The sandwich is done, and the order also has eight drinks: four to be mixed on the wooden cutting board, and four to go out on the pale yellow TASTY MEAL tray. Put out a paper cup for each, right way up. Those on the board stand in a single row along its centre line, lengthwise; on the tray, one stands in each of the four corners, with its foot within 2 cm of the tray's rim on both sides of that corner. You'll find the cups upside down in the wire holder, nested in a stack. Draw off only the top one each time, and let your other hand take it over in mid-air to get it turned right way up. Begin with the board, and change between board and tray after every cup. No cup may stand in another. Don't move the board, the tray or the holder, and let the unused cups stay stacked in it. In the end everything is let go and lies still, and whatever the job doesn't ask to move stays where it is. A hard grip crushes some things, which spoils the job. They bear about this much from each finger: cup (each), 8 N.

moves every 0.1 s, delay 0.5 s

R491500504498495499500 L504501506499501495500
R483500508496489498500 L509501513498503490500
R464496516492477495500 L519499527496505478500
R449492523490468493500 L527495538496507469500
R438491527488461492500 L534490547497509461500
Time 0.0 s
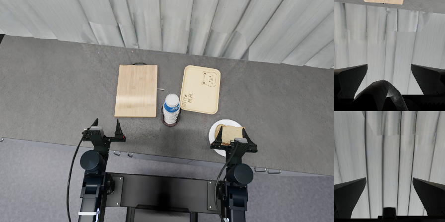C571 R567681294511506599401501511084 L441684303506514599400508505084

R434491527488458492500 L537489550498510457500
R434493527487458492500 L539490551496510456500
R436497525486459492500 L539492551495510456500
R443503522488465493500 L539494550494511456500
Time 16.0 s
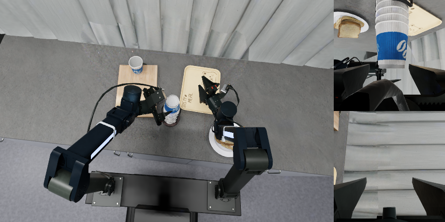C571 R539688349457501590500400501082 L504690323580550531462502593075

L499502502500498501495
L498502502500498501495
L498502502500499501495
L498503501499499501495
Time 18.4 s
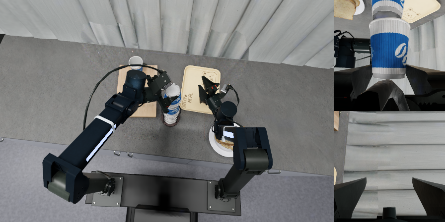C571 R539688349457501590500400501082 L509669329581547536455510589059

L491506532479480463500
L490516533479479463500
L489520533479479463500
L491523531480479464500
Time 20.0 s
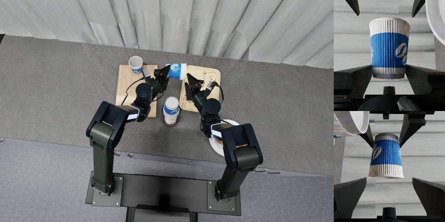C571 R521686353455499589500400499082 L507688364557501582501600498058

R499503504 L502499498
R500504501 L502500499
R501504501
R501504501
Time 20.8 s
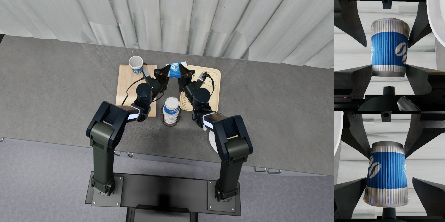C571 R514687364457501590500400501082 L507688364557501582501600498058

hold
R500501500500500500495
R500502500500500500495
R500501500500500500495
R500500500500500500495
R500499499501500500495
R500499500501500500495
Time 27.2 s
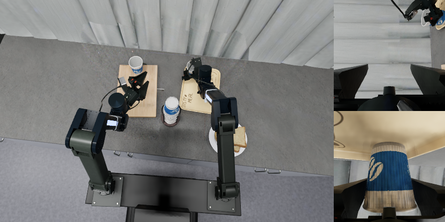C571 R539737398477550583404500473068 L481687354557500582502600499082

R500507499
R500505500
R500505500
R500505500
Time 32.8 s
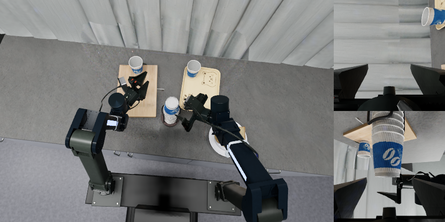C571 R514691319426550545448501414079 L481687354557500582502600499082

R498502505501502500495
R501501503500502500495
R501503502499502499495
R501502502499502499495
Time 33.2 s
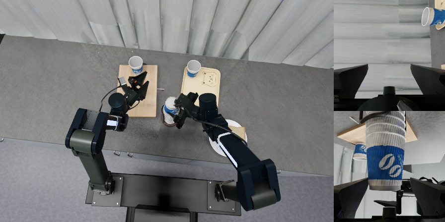C571 R506696323426550545448500414073 L481687354557500582502600499082

R501502502499501500495
R501502501499501500495
R500502500500500500495
hold
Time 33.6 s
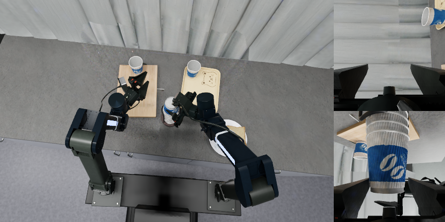C571 R505696325426549546448501415067 L481687354557500582502600499082

hold
hold
hold
R500492499
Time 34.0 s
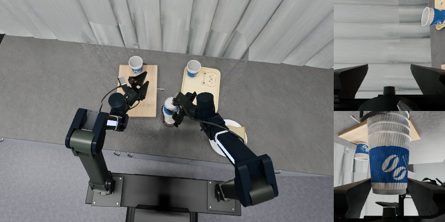C571 R505697325427550546447500415060 L481687354557500582502600499082

R500483499
R500462499
R500447500
R501446500499501501500
R502454499497502502500
R504470505491506510500
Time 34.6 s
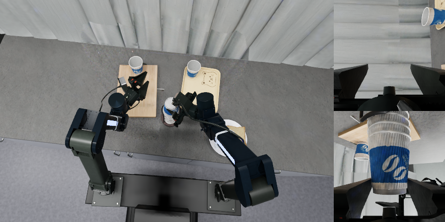C571 R505696325427550546447500415060 L481687354557500582502600499082

R507480513488510518500
R509490523484515528500
R510494529482518535500
R511497531480520538500
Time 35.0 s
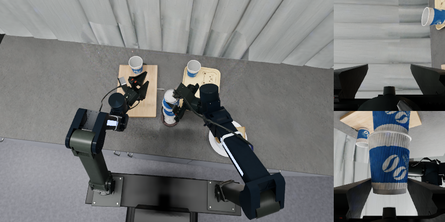C571 R505677326426548547446501416060 L481687354557500582502600499082

R511495532480521538500
R511499533481521539500
R513506534481522539500
R515513534481522539500
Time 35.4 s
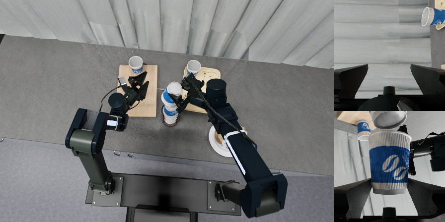C571 R508671332423537552437474426060 L481687354557500582502600499082

R515516534481522539500
R514519532482521537500
R512519530482521536500
R503514526487516529500 L508500500
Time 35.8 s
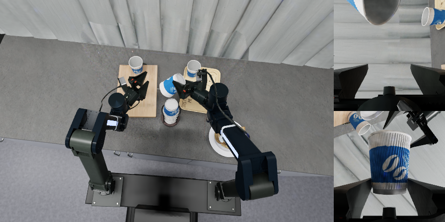C571 R512675345429514569447425460060 L481687354557500582502600499082

R496508522491513522500 L515500500
R491502514496507512500 L531499501
R491500508499504505500 L542500502
R495499504 L543501507
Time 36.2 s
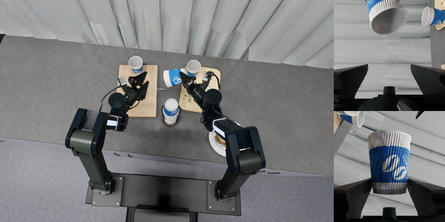C571 R517684355445504583476404488060 L481687354557500582502600499082

R500499503 L538502513
R502499502 L528502522
R501499502 L522503526
R501499502 L513504522
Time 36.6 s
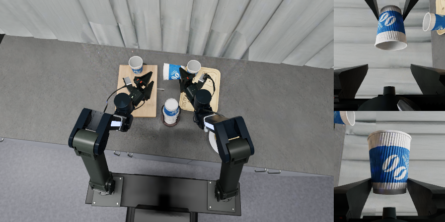C571 R514688362455501589498400501060 L490686353558499581502600499082

R501499502 L510505515
L506504508
L503504503
L501503501
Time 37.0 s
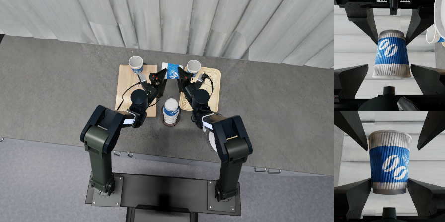C571 R513688362456501590499400501060 L504686358558499581503600500082

L501503501
L501503501
L501503501
L501502501
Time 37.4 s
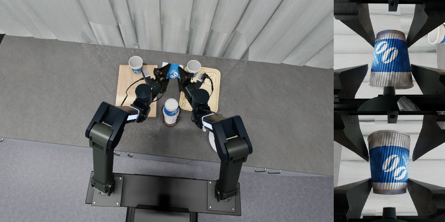C571 R514687363457501590499400500060 L507686363558499582502600499082

hold
hold
hold
hold
L501500500500500500495
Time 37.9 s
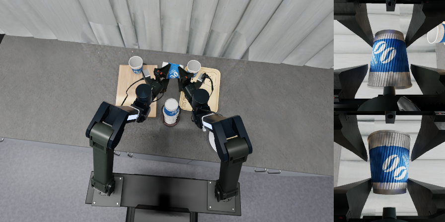C571 R514687363457501590499400500060 L507687363558500582502600499082

L500500500500500500495
L500500500500500500495
L500500500500500500495
L500500500500500500495
L500500500500500500495
L500500500500500500495
hold
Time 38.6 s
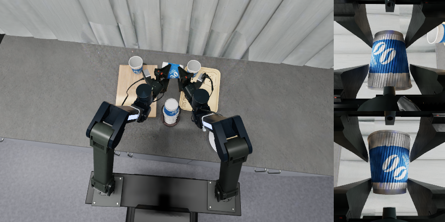C571 R514687363457501590499400500060 L507687363558500582501600499077

hold
hold
R500500500500500500524
R500500500500500500524
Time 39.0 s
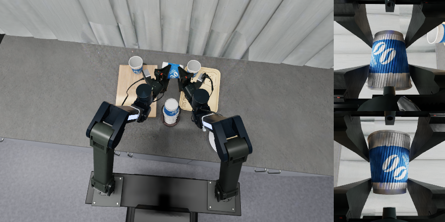C571 R514687363457501590499400500060 L507687363558500582501600499071

R500500500500500500514
hold
hold
hold
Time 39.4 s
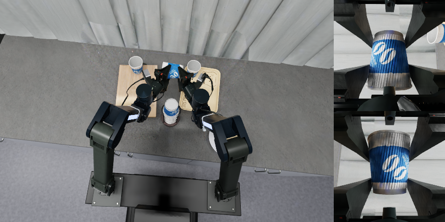C571 R514687363457500590499400500064 L507687363558500582501600499070

hold
hold
hold
hold
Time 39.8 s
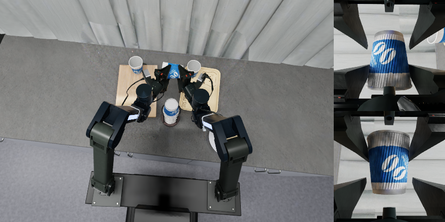C571 R514687363457500590499400500083 L507687363558500582501600499070

hold
R504501494 L490501501501500506500
R508501488 L481502502502501511500
R524502483501499495500 L464508505504502524500
R538501482502498490500 L455515506506504535500
R550510494503495478500 L452526509507505545500
R552519504504493469500 L455534510507506551500
R543536516504490459500 L457537511507507553500
R531544524505488453500 L455536512508507553500
R522554528505487448500 L454536513508507552500
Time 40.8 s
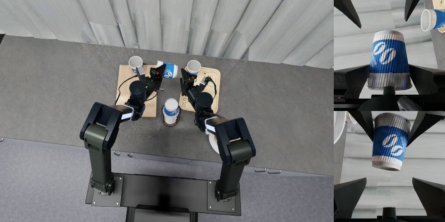C571 R519688358457502590495400500083 L498689366557508582482598503070

R520557529505487446500 L453538513508506553500
R521557530506487446500 L460538512507505544500
R525557530506488445500 L468538511506504536500
R522556527505490453500 L481537508504502521500
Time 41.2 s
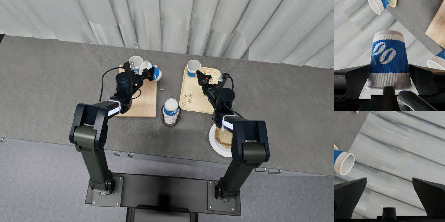C571 R540696362454516588457410494083 L480701371550534580429569515070

R518554524504492460500 L490534507503501510500
R509550518502495475500 L496523505502500503500
R503546514500497487500 L497514504
R498537511500498496500 L498503504
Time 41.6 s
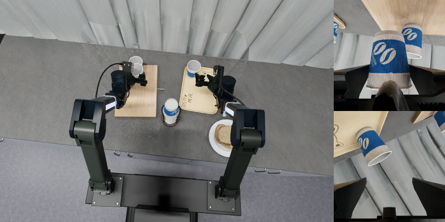C571 R548716374460541582413456479083 L463716376531550581405516527070

R497530509 L498499503
R497517507 L498498502
R499510504 L498498502
R500503503
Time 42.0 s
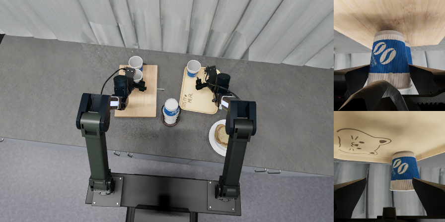C571 R555736383474554580405498470083 L460729377526553581404501529070

R499502501
hold
hold
R499501502
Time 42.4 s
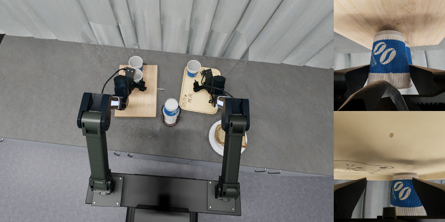C571 R554747386474555579405501469083 L460729378525552582404501529070

R498501504
R497501507
R496503508
R496503506
R497504505
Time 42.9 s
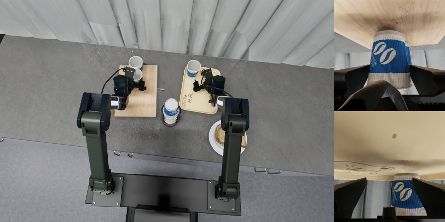C571 R554747386474554580405501469083 L460729378525552582404501529070

R498503503
R498503502
R499503501
R499503500
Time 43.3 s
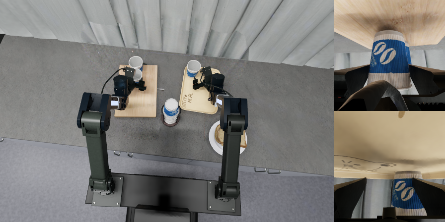C571 R553746389474554580405501468083 L460729378525552582404501529070

R500503498
R500503498
R500503499
R500502499
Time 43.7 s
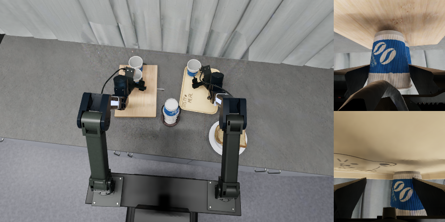C571 R553747391474554580405502468083 L460729378525552582404501529070

R500502499
hold
hold
R501498496
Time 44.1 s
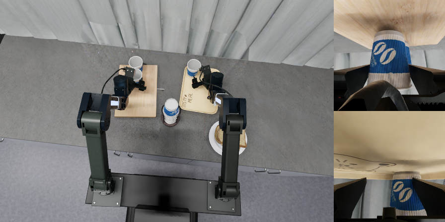C571 R553747391474554580405501469083 L460729378525552582404501529070

R502496492
R505487484
R508475481502500502500
R510459479502501506500
R511450477501502511500
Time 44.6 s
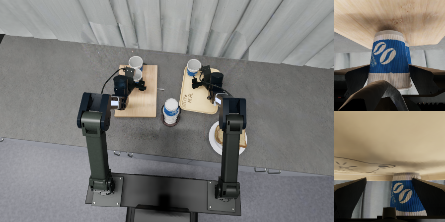C571 R553748391474555579405500469083 L460729378525552582404501529070

R506440476500503519500 L500501500
R502437474498504525500 L500502500
R493443471496506533500 L499505501
R486450469495508540500 L499507503
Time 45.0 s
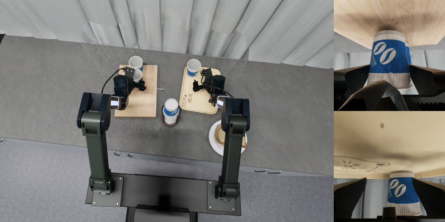C571 R554744383473556578405498469083 L460729378525552582404501529070

R481456468494509546500 L499508502
R478454469495510549500 L499507501
R478452469495510550500 L500505501
R478451469495510550500 L500503501
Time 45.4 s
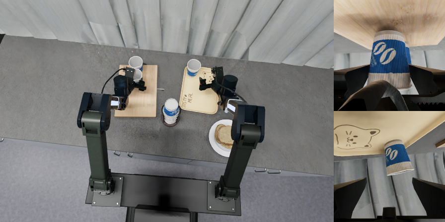C571 R556722374465548580407474475083 L459730378525552582404501529070

R479453471496509547500
R481455473496510545500
R488464481498509534500
R493473487499506524500
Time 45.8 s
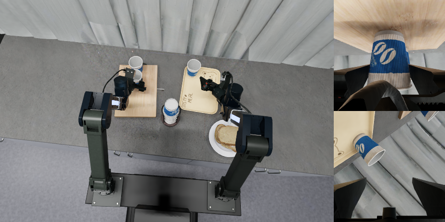C571 R549707362454530583434426490083 L459733379525552582404501528070

R499485493500504513500
R502491497501502505500
R502494499
R501495499
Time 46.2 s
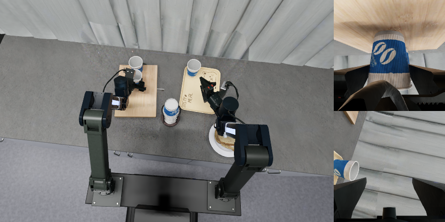C571 R539693351453508588483401500083 L459733379525552582404501528070

R501495498
R501495498
R501497499
hold
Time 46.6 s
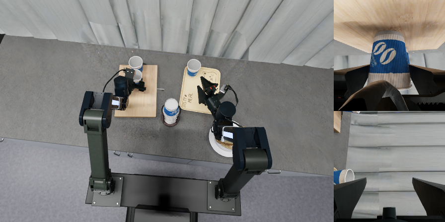C571 R537688349456502590500400502083 L459733379525551582404501528070

hold
L500500500500500500513
L500500500500500500513
L500500500500500500508
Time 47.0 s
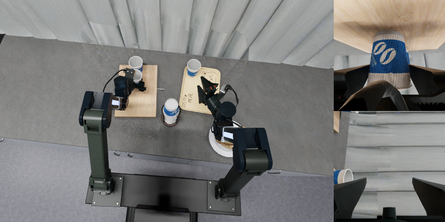C571 R537687349456501590500400501083 L459733379525551582404501529070

hold
hold
hold
hold
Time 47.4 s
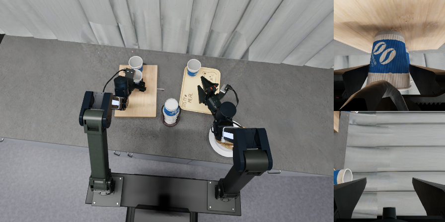C571 R538687349456501590499400500083 L459733379525552582404502529078

hold
L498494493
L496488486
L495473471501501500500
L495462460501503500500
L508457452502510500500
L520459447501517500500
L534463442500524500500
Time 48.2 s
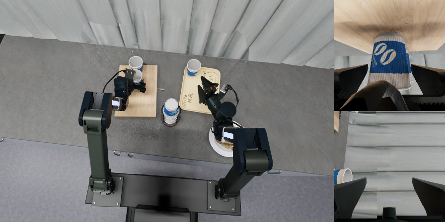C571 R538687349456501590499400500083 L459733377525552581404502529082

L543465441500527501500
L547467440500529501500
L547468439500530501500
L545469440499530500500
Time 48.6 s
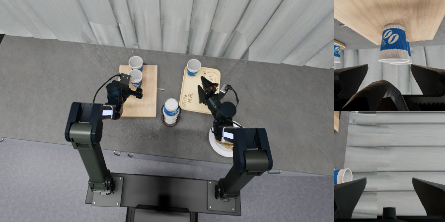C571 R538687349456501590499400500083 L458719361531551580407502535082

L545470441499529500500
L544480455498525501500
L543488471499522501500
L532496489499515501500
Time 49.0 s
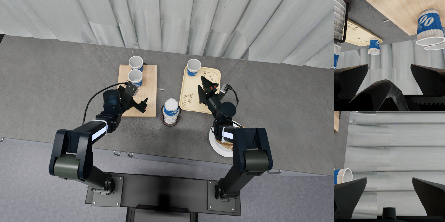C571 R538687349456501590499400500083 L475702337559550563427501568082

L523500499500510500500
L511501501500505500500
L505498499
L502496499
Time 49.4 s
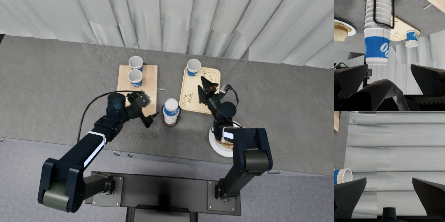C571 R538687349456501590499400500083 L489693322575550543450502587082

L502497498
L502497498
L502497498
L502498499
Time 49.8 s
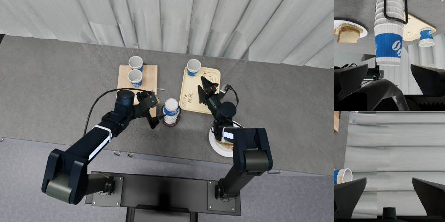C571 R538687349456501590499400500083 L496694320579551534460502591082

L501498499
hold
hold
hold
hold
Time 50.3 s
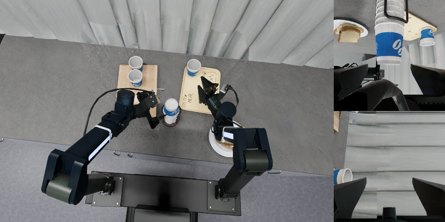C571 R538687349456501590499400500083 L497694320579551533460502592082

L507505503500500500495
L514509506500500500495
L520514512500499500495
L523516516501498500495
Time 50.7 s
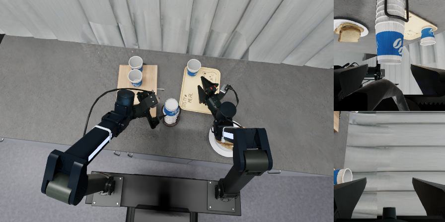C571 R538687349456501590499400500083 L497693320580551533461502592082

L520514514501497500495
L515510512501497500495
L507504509501498500495
L501502505501498500495
L499501503500498500495
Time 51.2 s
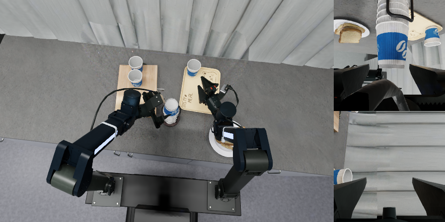C571 R538687349456501590499400500083 L503697321580551531463502593077

L498502503500498501495
L498503502500498501495
L498503502500498501495
L499502501500499500495
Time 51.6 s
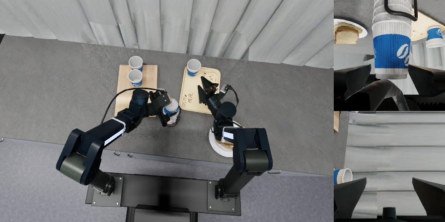C571 R538687349456501590499400500083 L509700324580550532462502593070

L499502500499500500495
hold
hold
hold
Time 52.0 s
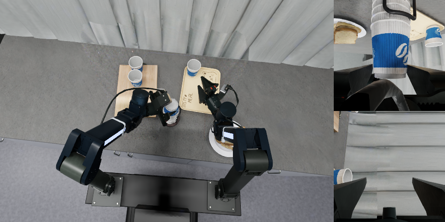C571 R538687349456501590499400500083 L509700325580550533461501592063

L500492500
L500483500
L500463499
L500446500
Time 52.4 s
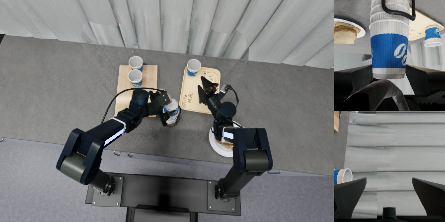C571 R538687349456501590499400500083 L509700325580550533461501592059

L500444501500499498500
L499451500498498498500
L497469507492494490500
L496479515488490483500
L494489525482485474500
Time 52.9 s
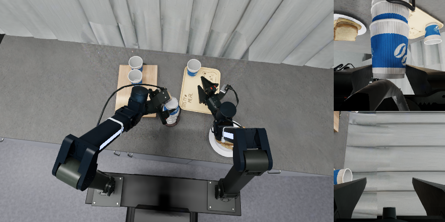C571 R538687349456501590499400500083 L508692325580551533461502592058

L493492529479482468500
L492494533478480464500
L492492534479479463500
L491496534479479463500
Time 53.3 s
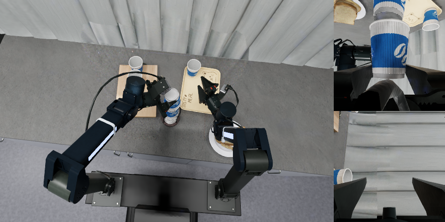C571 R538687349456501590499400500083 L508676327581546535456510589058

L490500535478478463500
L488506536478478463500
L487509536479477463500
L489511535479478465500
